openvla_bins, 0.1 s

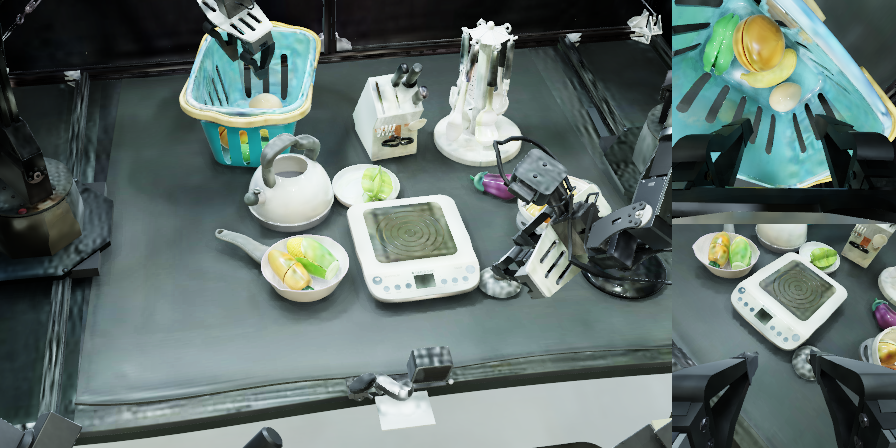R 209 37 1112, -53 13 84, 61 -63 48, 43. L -138 -254 1424, 20 57 79, -62 -55 56, 61. Camera 887, 0 -75 -66

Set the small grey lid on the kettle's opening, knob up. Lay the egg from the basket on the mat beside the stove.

135 131 129 135 126 140 166 128 128 128 128 128 128 255
